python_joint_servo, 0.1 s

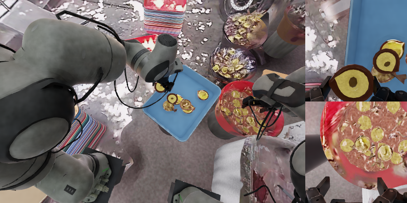R joints -24 18 5 -123 -2 140 -20, 534 -445 577, 0 0 -100, 2 -100 0, 88. L joints -9 12 -13 -129 7 140 -13, 497 62 594, 0 2 -100, -25 -97 -2, 74. Camera 118 -19 1309, 37 12 -92, 31 -95 0
right.servo_j([-0.418, 0.307, 0.085, -2.144, -0.029, 2.435, -0.354])
right.gripper.move(0.088)
left.servo_j([-0.162, 0.201, -0.226, -2.254, 0.116, 2.436, -0.231])
left.gripper.move(0.074)

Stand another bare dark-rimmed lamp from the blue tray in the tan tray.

right.servo_j([-0.362, 0.237, 0.130, -2.246, -0.037, 2.469, -0.351])
left.servo_j([-0.094, 0.073, -0.195, -2.417, 0.071, 2.484, -0.101])
left.gripper.move(0.034)
